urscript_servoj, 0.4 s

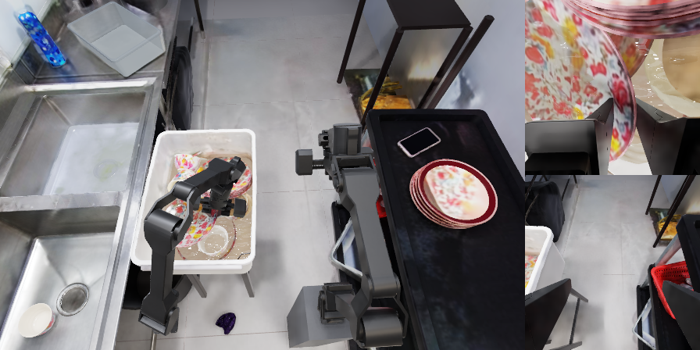R joints 0 70 73 -45 1 1, 351 -231 265, 74 -1 -67, -1 -100 0, 86. L joints -27 123 83 -63 -13 -24, 317 113 -9, -9 30 -95, -9 -95 -29, 15. Camera -102 -40 920, 52 -2 -85, -5 -100 -1
servoj([0.0003, 1.2253, 1.2710, -0.7790, 0.0110, 0.0111]) # right
rq_move(0) # right
servoj([-0.4646, 2.1416, 1.4498, -1.1034, -0.2260, -0.4154]) # left
rq_move(209) # left

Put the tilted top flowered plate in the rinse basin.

servoj([-0.4877, 2.0953, 1.4661, -1.1779, -0.2143, -0.4394]) # left
rq_move(255) # left
